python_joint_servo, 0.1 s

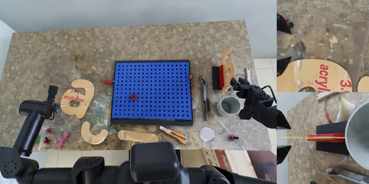R joints 77 -81 -87 -115 69 -46 29, 474 -473 215, 71 -5 -70, 7 100 0, 30. L joints -28 94 -33 -98 78 67 15, 370 666 85, 24 44 -86, -9 -88 -47, 41. Camera 145 -14 1127, 28 9 -95, 1 -100 -9
right.servo_j([1.341, -1.413, -1.516, -2.006, 1.210, -0.809, 0.514])
right.gripper.move(0.030)
left.servo_j([-0.488, 1.637, -0.584, -1.713, 1.355, 1.171, 0.268])
left.gripper.move(0.041)

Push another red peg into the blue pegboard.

right.gripper.move(0.029)
left.servo_j([-0.455, 1.621, -0.633, -1.582, 1.298, 1.075, 0.302])
left.gripper.move(0.042)
